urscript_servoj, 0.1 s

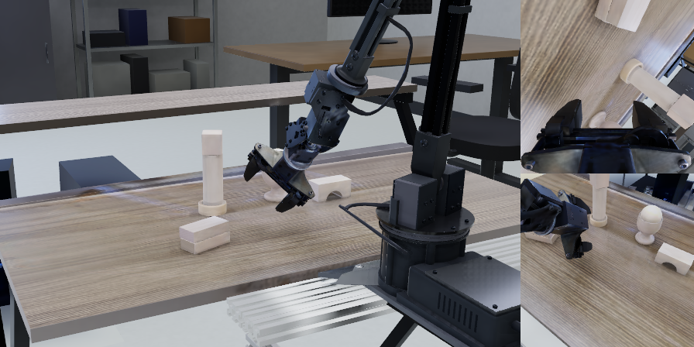R joints 17 -5 67 33 -24 37, 260 48 61, 77 -1 -63, 53 54 65, 51. Camera -542 491 345, 85 -45 -28, -47 -88 0
servoj([0.2981, -0.0846, 1.1738, 0.5830, -0.4161, 0.6462])
rq_move(3)

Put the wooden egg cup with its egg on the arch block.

servoj([0.3053, -0.0006, 1.1654, 0.6419, -0.5580, 0.5134])
rq_move(0)
